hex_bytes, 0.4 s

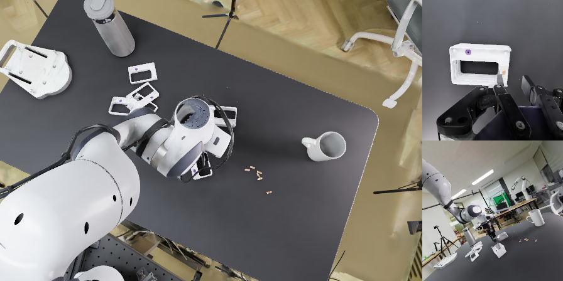R -38 890 164, -1 100 -1, -29 1 96, 34. Camera 964, 0 98 20, 100 0 0

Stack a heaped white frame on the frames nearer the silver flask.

92DA977D78258B36B580C
